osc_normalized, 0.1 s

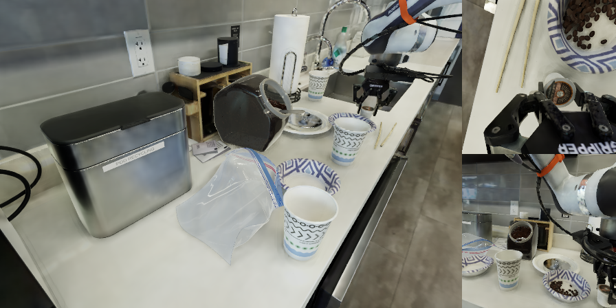R 632 -265 42, 2 -1 -100, 71 71 1, 50. Camera 84 562 408, 75 -38 -54, -45 -89 1

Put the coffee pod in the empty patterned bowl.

[-0.003, 0.002, 0.056, 0.000, 0.000, 0.000, 0.78]
